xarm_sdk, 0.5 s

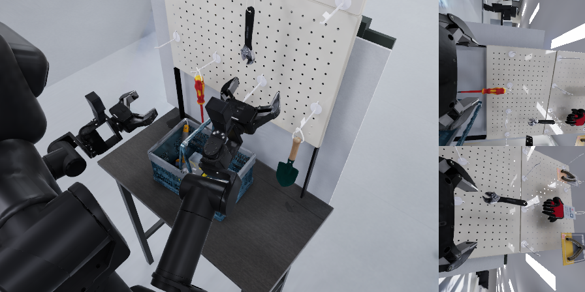R 559 -133 489, 91 15 38, 14 -99 6, 107. L 469 206 298, 98 -12 19, -13 -99 6, 107. Camera 3 -508 1013, 49 45 -75, 67 -74 0
right.set_servo_cartesian([558.9, -133.3, 489.1, 8.4, -67.4, -179.6])
right.set_gripper_position(850)
left.set_servo_cartesian([469.5, 206.3, 297.5, 18.2, -78.7, 154.7])
left.set_gripper_position(850)

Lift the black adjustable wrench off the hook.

right.set_servo_cartesian([555.6, -128.5, 493.2, 7.4, -67.9, -179.2])
right.set_gripper_position(476)
left.set_servo_cartesian([450.3, 206.7, 309.4, 90.3, -83.1, 80.6])
left.set_gripper_position(478)
